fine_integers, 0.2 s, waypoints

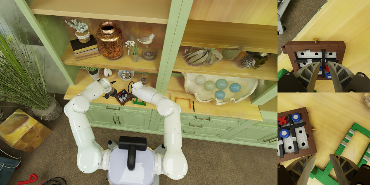R 604 55 65, 37 19 -91, 46 -89 0, 24. L 590 207 59, 24 -25 -94, 73 68 1, 13. Camera -100 -33 1222, 54 3 -84, 7 -100 1
60368,5453,6546,-28872,-7040,-6350,2398,59041,20707,5910,11209,25738,-1894,1281

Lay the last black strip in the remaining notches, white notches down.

60097,4409,6505,-28903,-6941,-6340,2440,58941,20804,5810,11249,25762,-1873,1250
